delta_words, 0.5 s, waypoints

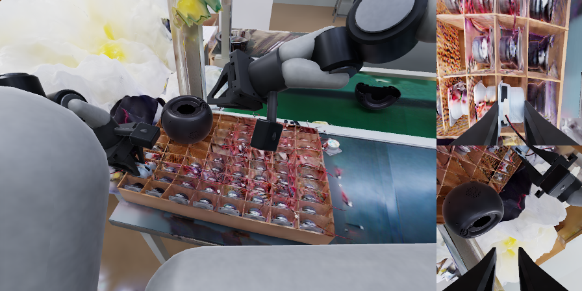R -5 222 328, -73 61 32, -68 -58 -45, 21. L -188 387 305, 33 94 -7, -24 1 -97, 22. Base. Camera 459, -1 72 70, 100 1 0

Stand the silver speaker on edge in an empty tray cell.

R left 1 up 1 tipaway 0 open 1 L left 2 down 2 tipaway 0 close 12 B500500500
